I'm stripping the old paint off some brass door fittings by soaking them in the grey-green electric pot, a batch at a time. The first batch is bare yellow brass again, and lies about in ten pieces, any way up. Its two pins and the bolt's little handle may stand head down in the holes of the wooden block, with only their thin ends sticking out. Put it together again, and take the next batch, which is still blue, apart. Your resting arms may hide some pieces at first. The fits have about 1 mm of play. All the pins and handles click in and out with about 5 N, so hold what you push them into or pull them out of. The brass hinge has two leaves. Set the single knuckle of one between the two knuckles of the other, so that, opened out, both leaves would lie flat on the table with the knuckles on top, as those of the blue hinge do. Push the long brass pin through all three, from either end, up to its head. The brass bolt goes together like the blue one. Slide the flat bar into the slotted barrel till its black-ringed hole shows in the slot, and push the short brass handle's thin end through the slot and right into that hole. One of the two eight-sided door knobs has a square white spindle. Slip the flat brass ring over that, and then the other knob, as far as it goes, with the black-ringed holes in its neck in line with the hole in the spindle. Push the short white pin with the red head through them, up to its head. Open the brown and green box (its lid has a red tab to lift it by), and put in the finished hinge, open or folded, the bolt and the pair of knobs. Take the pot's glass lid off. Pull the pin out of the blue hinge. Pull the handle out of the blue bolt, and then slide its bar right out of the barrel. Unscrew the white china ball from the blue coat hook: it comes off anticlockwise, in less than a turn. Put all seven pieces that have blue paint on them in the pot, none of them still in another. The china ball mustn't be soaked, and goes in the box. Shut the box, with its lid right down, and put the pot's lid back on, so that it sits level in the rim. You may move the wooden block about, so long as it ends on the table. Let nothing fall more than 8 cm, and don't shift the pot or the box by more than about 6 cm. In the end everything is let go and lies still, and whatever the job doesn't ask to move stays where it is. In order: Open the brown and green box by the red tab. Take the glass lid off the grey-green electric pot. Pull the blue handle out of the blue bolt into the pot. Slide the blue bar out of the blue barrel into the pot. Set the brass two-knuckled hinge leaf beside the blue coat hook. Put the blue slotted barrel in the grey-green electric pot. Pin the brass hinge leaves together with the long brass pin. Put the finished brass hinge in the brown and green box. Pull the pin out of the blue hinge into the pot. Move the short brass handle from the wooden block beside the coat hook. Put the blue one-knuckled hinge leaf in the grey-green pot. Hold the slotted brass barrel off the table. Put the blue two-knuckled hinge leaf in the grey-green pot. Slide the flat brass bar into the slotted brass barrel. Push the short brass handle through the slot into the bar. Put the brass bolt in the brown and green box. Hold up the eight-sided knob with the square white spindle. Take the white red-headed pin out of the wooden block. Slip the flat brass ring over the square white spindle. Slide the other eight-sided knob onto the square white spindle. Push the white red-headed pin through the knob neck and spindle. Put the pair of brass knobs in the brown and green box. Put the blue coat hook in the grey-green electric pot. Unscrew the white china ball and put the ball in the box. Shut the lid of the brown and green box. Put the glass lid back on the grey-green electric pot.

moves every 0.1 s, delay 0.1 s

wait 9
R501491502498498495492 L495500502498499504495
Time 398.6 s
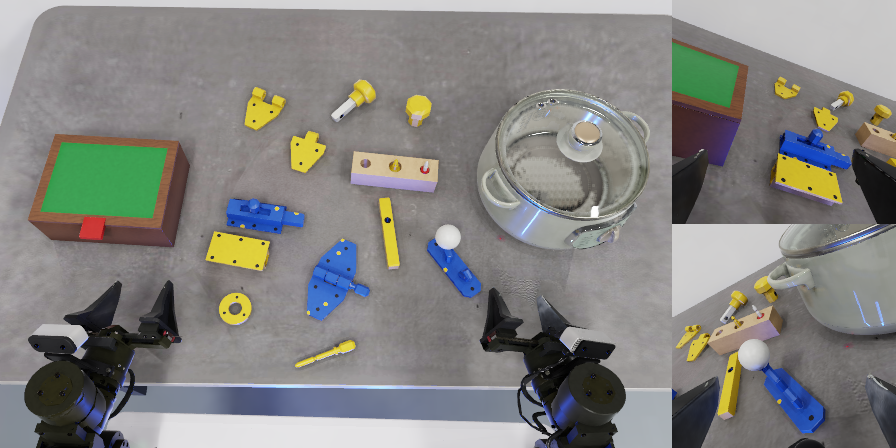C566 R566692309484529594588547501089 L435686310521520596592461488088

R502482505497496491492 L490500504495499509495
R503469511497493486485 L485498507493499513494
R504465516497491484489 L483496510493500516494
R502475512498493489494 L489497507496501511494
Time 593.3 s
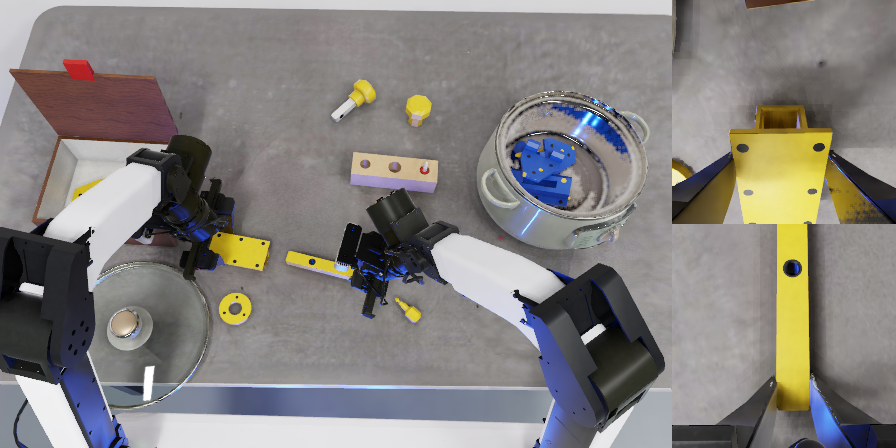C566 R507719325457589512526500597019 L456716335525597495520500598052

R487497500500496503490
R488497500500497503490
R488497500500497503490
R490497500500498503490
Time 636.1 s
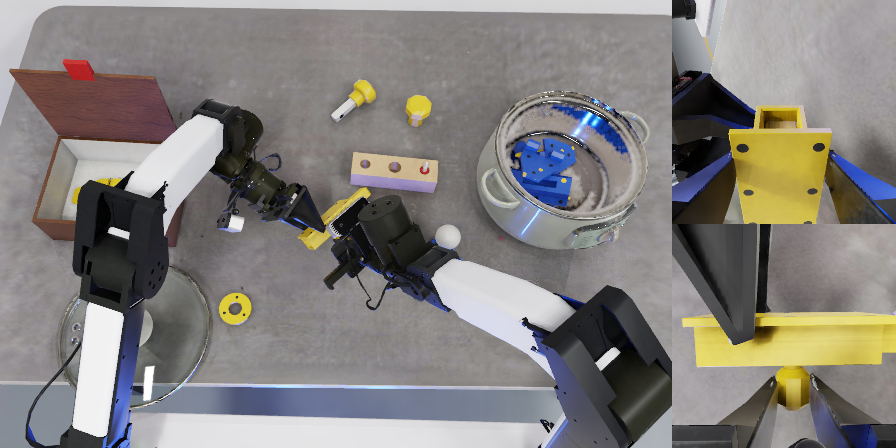C566 R503708338455574549573499569019 L494703338576549458464586536052

R497495503
R497495503
R497496503
R497496503
R497496502
R498496502
R498497502
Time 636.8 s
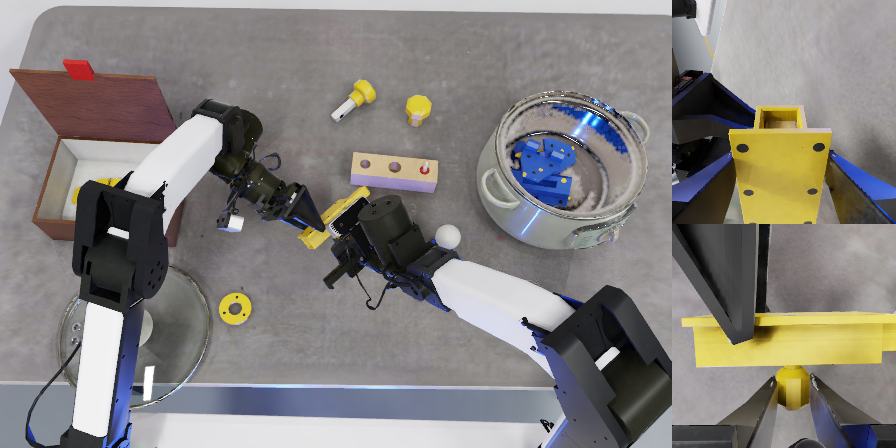C566 R502708338454574550573499569019 L494703339577549459464586536052

R498497501
R498497501
R498497501
R497497501
R497497501
R498497501
R498497501
R498497501
R499498499
R501500498
R502501497
R502500497500500500514
R502500497499500500512
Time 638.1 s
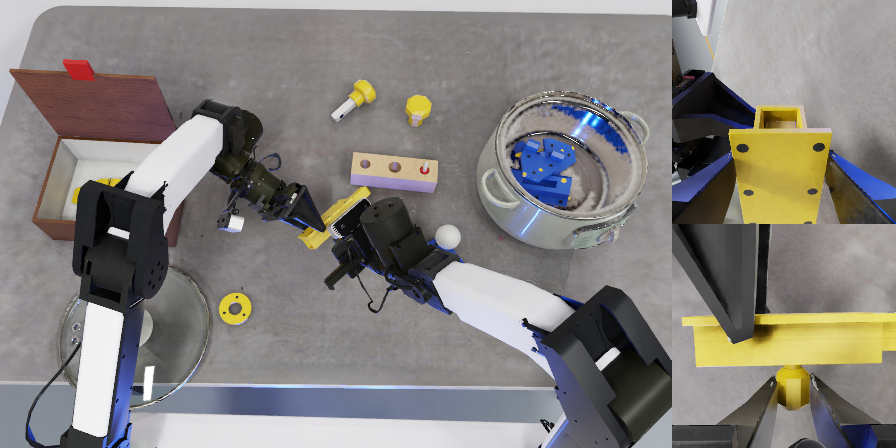C566 R503708338453573551573499569019 L494703339577549459465586536052

R502501497499500499510
R504505496498500498500 L496501504
R504505496498500498500 L496501503
R504505496498500497500 L496501503
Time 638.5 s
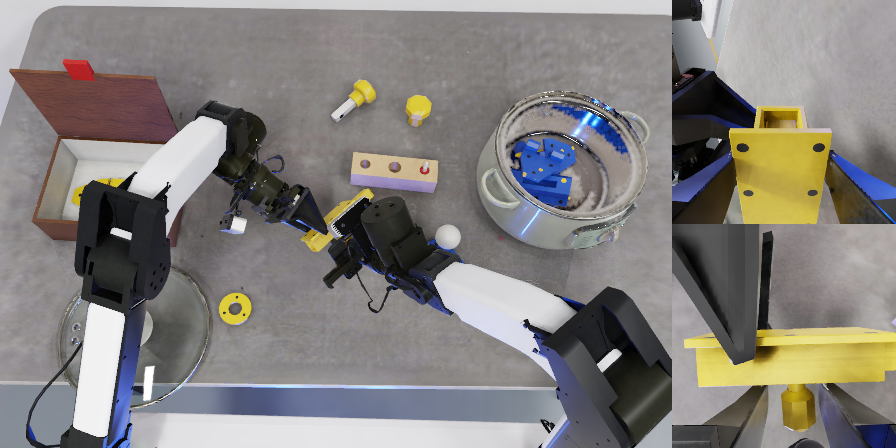C566 R502707338452571552573499569030 L495702337577548457465587535052

R504505496498500497500 L497501503
R505505496498500497500 L497501503
R505506497498500498500 L497501503
R504506497 L498501503
R504506497498500498500 L499500502
R503506497
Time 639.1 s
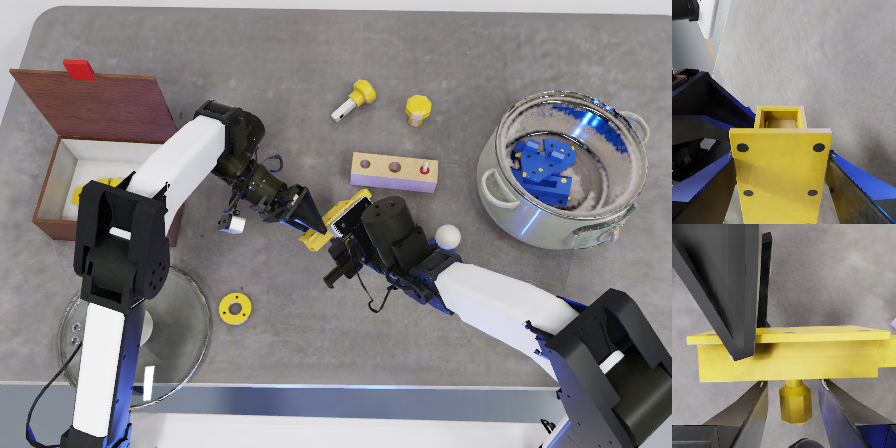C566 R502707338452571551572499569030 L495703338576549458465587535052

R502505498
R502503499
R502503499
R501503499
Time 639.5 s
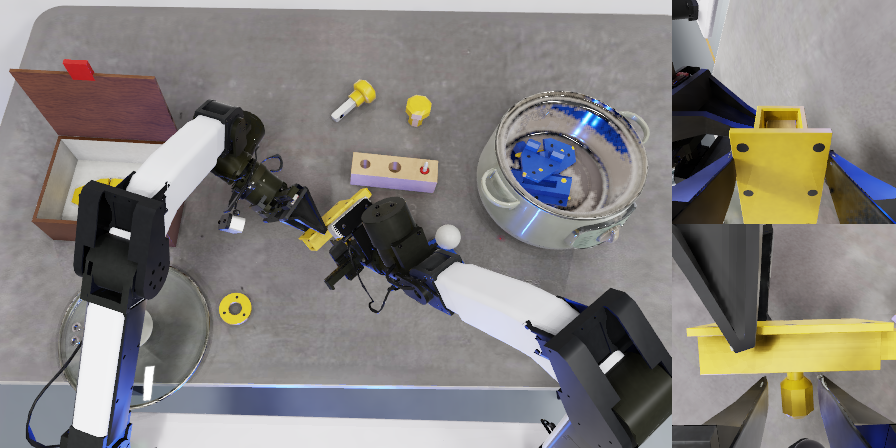C566 R502707338453572551572499569030 L495703338576549458465586536052

hold
hold
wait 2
L500490500
L499481501
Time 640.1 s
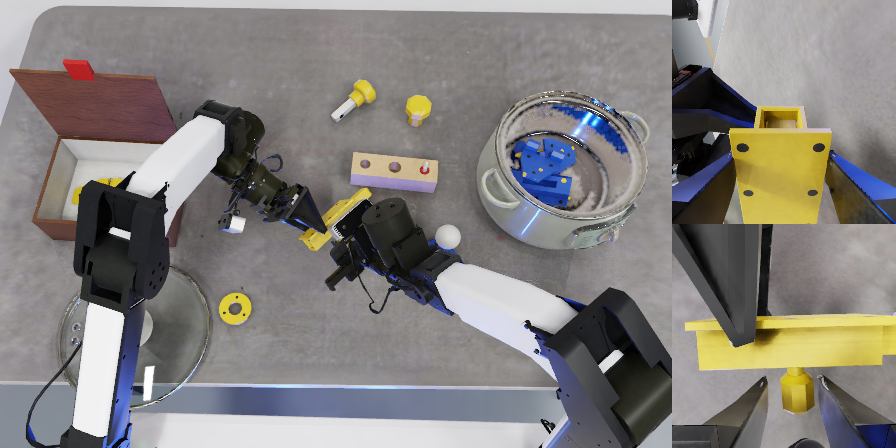C566 R503708338453572550572499569030 L495703338576549458465586536052

L497468502501500500490
L495461502503499500490
L487457504507498501490
L480456507510496503490
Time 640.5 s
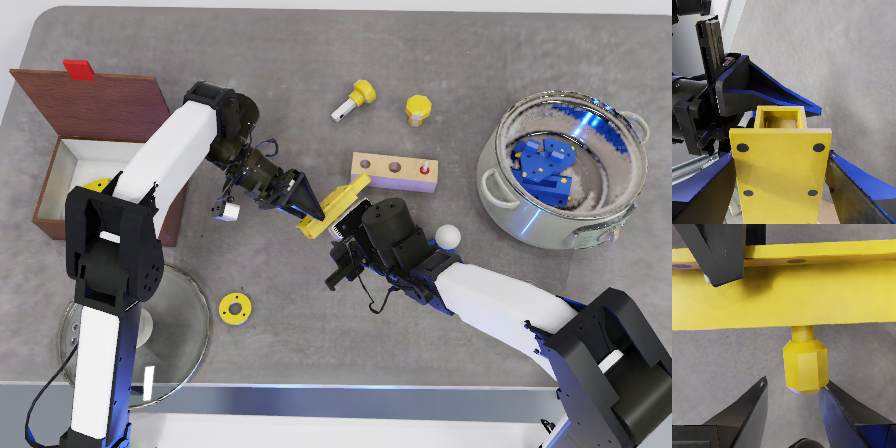C566 R503708338453572550572499569030 L494693339577549459464586537052

L470462511512494505490
L462468514513492507490
L459484514509492509490
L461495513506492510490
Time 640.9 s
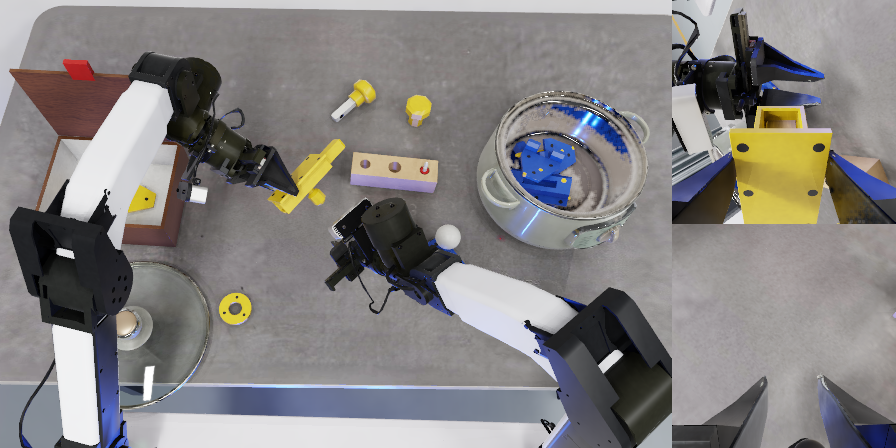C566 R503708338453572550572499569030 L484678343577558473458578547052

L464501511504492510490
L465501509503492510490
L463501509503492510490
L461504509503492510490
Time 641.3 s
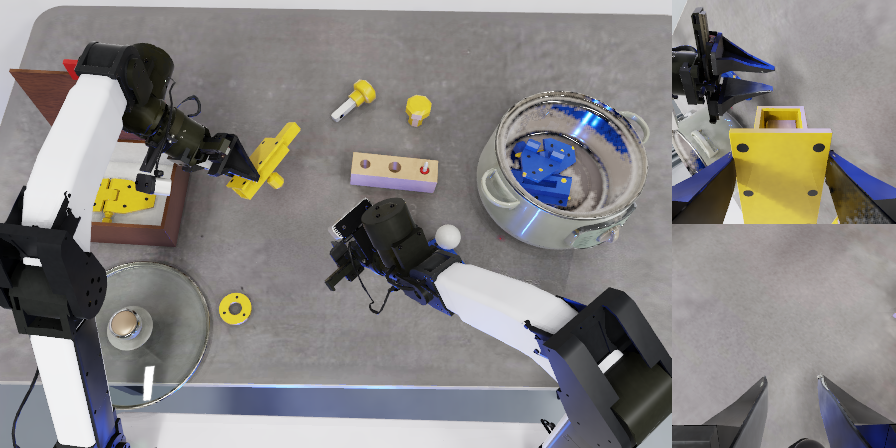C566 R503708338453572550572499569030 L468676348571569487442568545052

L460504507502492510490
L460503506502491511490
L460502505502491511490
L460503504502491511490
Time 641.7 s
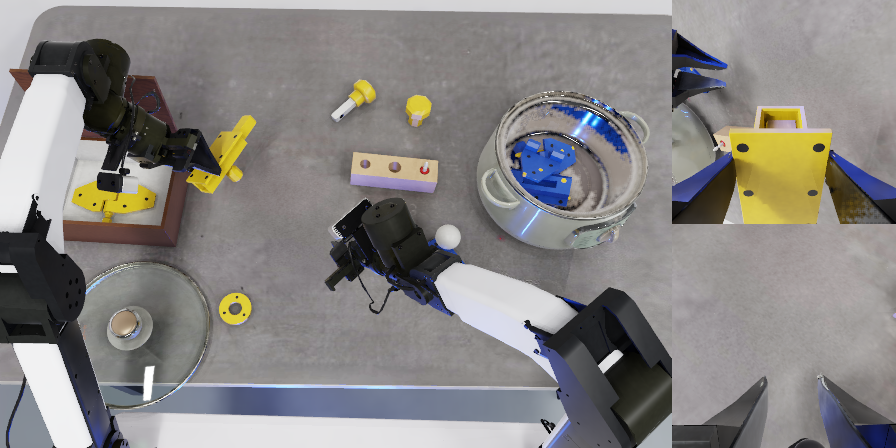C566 R503708338453572550572499569030 L453677351563577496430560539052

L459504503501492511490
L459504502501492511490
L460508500499492510490
L461511498498492510490
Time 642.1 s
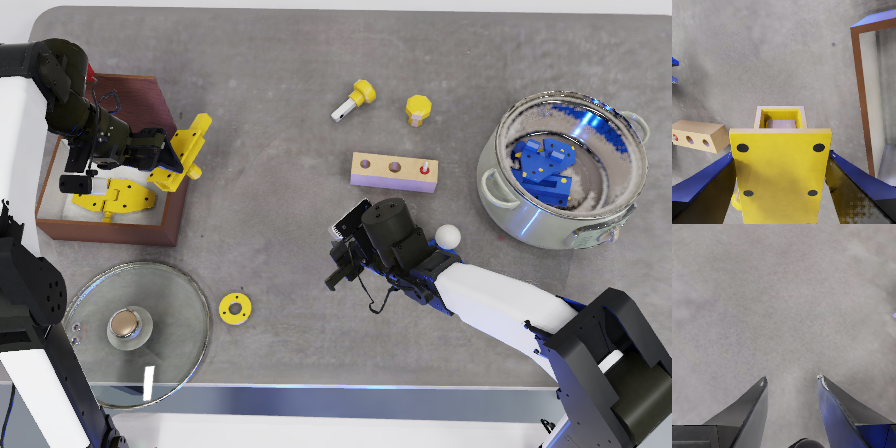C566 R503708338453572550572499569030 L438678352554584503419551530052

L464513498497492510490
L468520498496494509490
L472527498494495507490
L479525499495496506490
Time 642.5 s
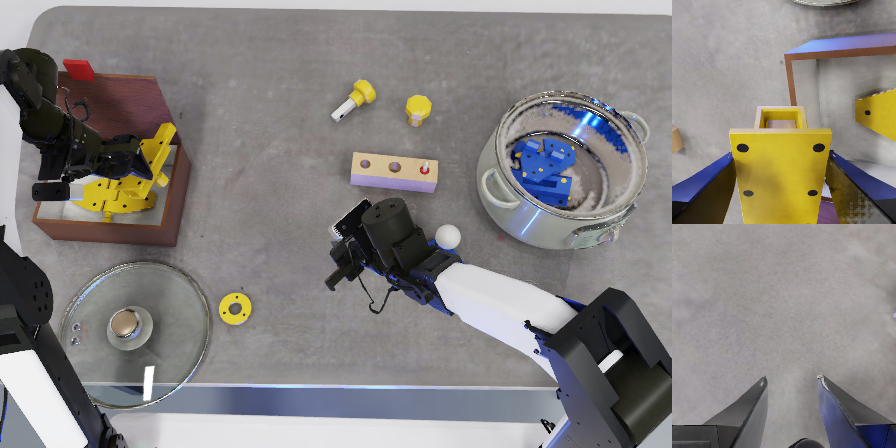C566 R503708338453572550572499569030 L427682351546589504413544521052

L486530500495498505490
L493531500496500503490
L495532501496500502490
L495520501498500503490
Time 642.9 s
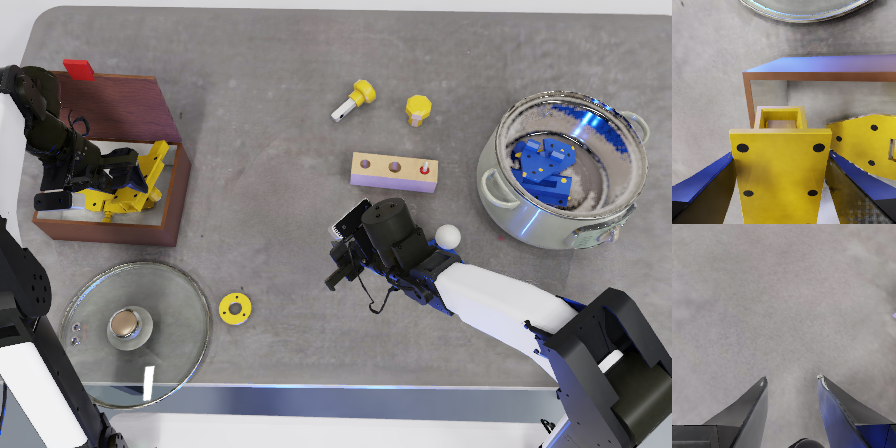C566 R503708338453572550572499569030 L422692350543590499411543515052

L496515501
L496516500
L497516500499500502490
L497513501
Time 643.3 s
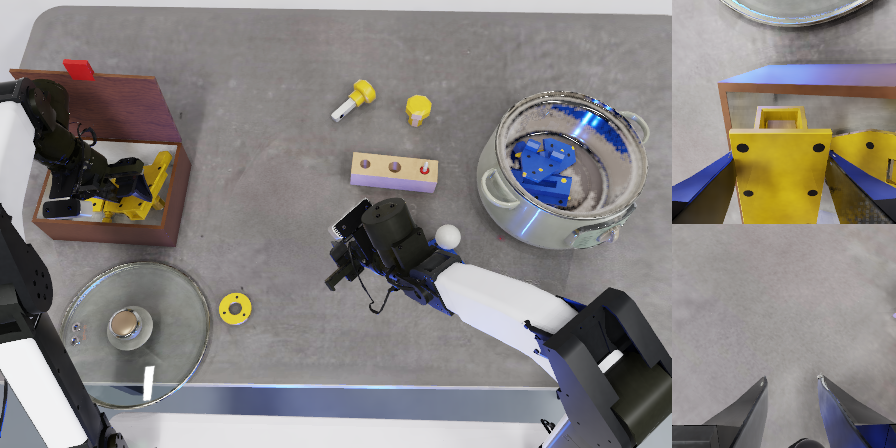C566 R503708338453572550572499569030 L422700350542591497410542514052

L497512501
L497510500
L497510500
L497511500
